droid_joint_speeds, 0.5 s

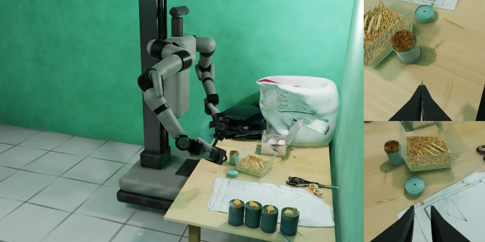R joints 11 85 -25 -94 39 -36 -46, 362 -310 138, 34 79 -52, 92 -39 0, 19. L joints 7 60 -59 -129 1 19 2, 280 -3 104, 40 -65 -65, -89 -45 -10, 0. Torso joints 298. Base. Camera 684 -1748 848, -32 88 -34, 94 34 0

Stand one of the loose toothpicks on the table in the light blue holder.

[0.00, 0.00, 0.00, 0.00, 0.00, 0.00, 0.00, 0.78, 0.34, -0.13, 0.37, 0.23, -0.06, -0.82, 0.00, 1.00, 0.000, 0.000, 0.000, 0.000]
